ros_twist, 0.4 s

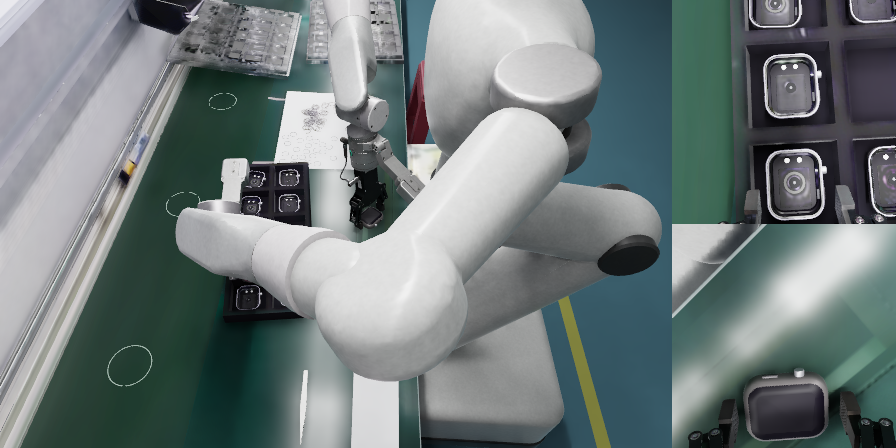R 180 -16 20, -12 10 -99, 62 78 0, 65. L 411 145 67, 7 -51 -86, -99 -15 0, 48. Camera 199 689 818, 5 -64 -77, -100 -8 0

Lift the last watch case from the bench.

right_twist: {linear: {x: -0.002, y: 0.001, z: 0.000}, angular: {x: -0.02, y: 0.01, z: -0.01}}
right_gripper: {position: 0.038}
left_twist: {linear: {x: 0.000, y: 0.000, z: 0.000}, angular: {x: 0.00, y: 0.00, z: 0.00}}
left_gripper: {position: 0.047}
